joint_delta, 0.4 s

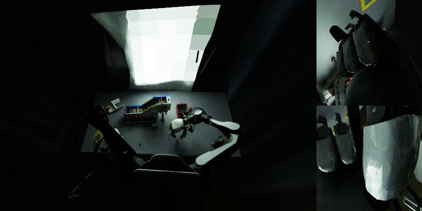R joints -34 -69 76 -96 61 16, 282 -94 51, -68 -2 -73, -7 -99 9, 28, tips 30 98 74, 32 44 78, 27 73 8, 43 70 -3, 56 69 -17. L joints 90 -44 21 102 87 -97, 199 364 55, 10 -15 -98, 81 59 -1, 38, tips 26 -101 81, 27 -36 83, 22 -72 16, 38 -71 6, 54 -70 -5. Camera -198 31 1221, 54 4 -84, 9 -100 2

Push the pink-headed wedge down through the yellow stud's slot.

R453483502530480449505t500499500i500501500 L501500500500502501498t500500500i500499500m500500500r500500500
